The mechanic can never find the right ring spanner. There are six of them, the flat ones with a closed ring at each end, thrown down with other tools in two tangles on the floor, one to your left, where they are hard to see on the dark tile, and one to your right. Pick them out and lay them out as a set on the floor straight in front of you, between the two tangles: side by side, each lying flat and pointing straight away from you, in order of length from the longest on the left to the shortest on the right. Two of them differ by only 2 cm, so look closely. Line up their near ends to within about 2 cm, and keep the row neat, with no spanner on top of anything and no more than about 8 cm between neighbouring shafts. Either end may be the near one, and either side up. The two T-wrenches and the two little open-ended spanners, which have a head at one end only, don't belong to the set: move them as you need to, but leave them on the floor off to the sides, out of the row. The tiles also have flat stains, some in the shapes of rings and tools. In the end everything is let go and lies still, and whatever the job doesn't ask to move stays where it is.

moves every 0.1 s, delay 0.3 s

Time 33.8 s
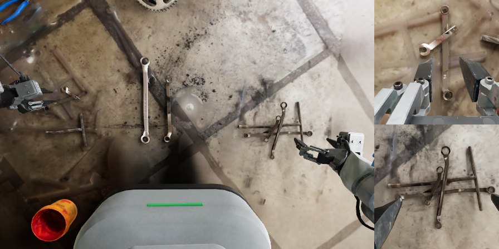C594 R602649234500593536600500499101e623537128 L399681265526596510536500407030e369542198

L492529495
L494526497
L496518497
L496510497
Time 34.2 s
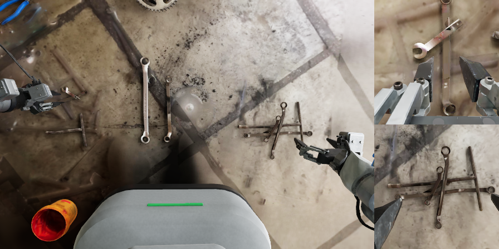C594 R602649234500593536600500499101e623537128 L398692264526596510536500407030e372548201

L495504498500500501471
L498502498500500500471
L499501497500500500481
L499501498500500500491
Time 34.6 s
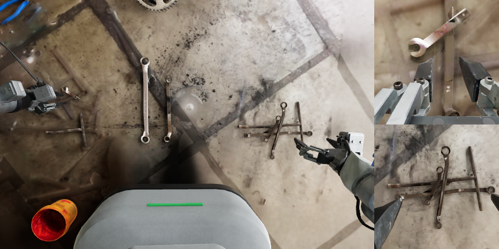C594 R602649234500593536600500499101e623537128 L397697264526596510536500407020e374552203

L499501498500500500491
L499501498500500500491
L499500496
L500498495
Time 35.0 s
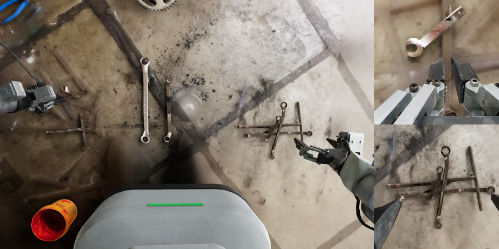C594 R602649234500593536600500499101e623537128 L397697264526596510536500407011e374552202

L503496489
L506494486
L510491480
L511488478
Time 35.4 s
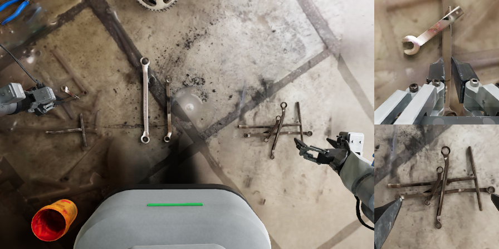C594 R602649234500593536600500499101e623537128 L397696261525596510536500407011e372550200

L509491486
L507482493e492489488
L505471497e489482485
L503470499
